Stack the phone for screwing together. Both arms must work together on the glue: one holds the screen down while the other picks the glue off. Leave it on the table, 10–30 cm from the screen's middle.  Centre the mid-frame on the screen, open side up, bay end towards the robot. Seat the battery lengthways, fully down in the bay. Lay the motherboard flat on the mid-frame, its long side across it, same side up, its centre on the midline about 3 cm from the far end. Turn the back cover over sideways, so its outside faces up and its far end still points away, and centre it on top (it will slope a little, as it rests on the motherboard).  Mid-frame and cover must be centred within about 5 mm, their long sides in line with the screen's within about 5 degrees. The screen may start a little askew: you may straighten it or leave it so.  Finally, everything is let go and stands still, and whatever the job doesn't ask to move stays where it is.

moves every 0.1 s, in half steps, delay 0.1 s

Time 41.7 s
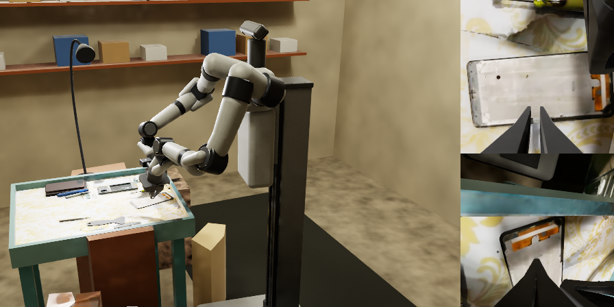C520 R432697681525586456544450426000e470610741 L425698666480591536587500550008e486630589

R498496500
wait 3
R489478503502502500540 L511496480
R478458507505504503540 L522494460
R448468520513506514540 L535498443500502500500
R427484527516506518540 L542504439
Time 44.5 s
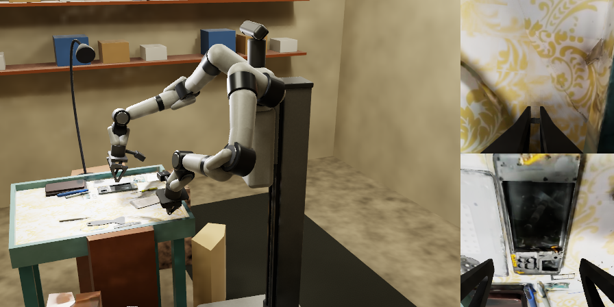C520 R383694698485599492536498407077e456607726 L445700636480591537588501547008e505620562

R498514500e490488489 L509512506
R500510498e491482494 L507510506
R499500496 L506510508
R497496495 L506510508
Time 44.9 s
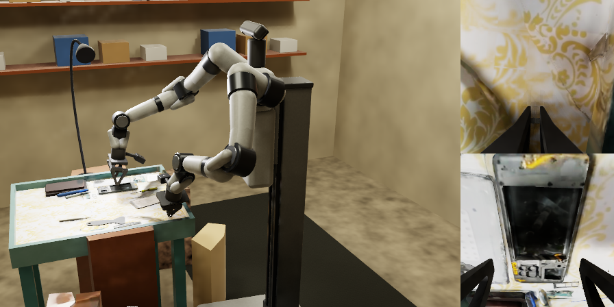C520 R382695699484599494536500407077e455606724 L445702635480591536588501547008e505620562

R503502495 L508510508
R505506497 L506506508
R505506497 L506502508
R502504499 L506502508
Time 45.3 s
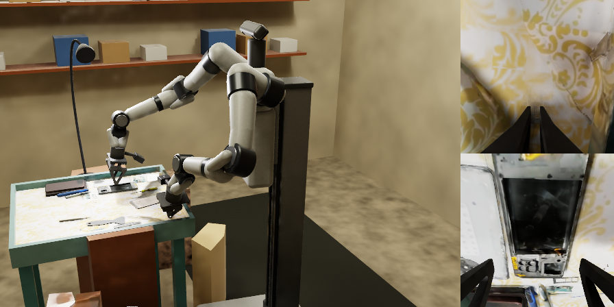C520 R382695698484599493536500407077e455606724 L445702635480591536588501547008e505621563

L507502506
L506502508
L505502503
hold
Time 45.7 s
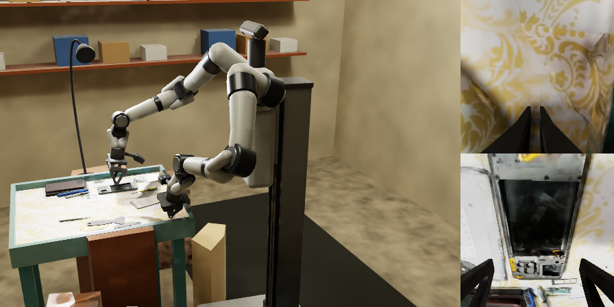C520 R382696698485599493536499407077e455606724 L446703636480591537589500546008e506621563

hold
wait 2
R515504506
R529510509
R530510512502500500500
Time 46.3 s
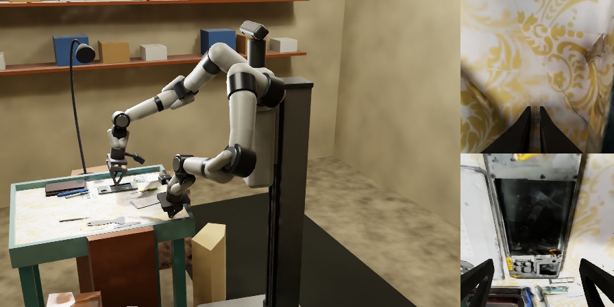C520 R383695697484598492537498407077e455606725 L446703636480591537589500546008e506621563

R524520519
R514518510
R509516504
R509514506
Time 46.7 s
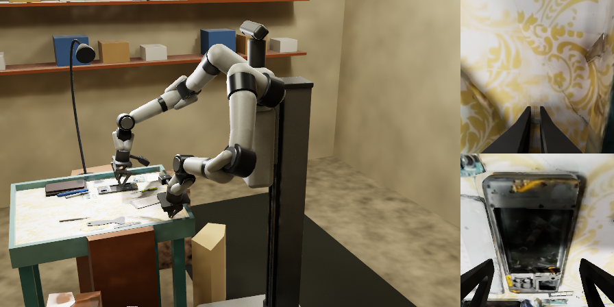C520 R387699698484598492537498407077e458607728 L446703636480591537589500546008e506621563

R505510505
R502510507
R501512504
R505516505
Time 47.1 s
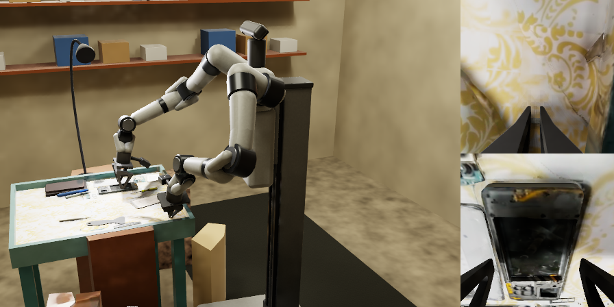C520 R387701700483598494537500407077e458608728 L446703636480591537589500546008e506621563

R504512499e497494495
R504504499e497490497
hold
R498496500
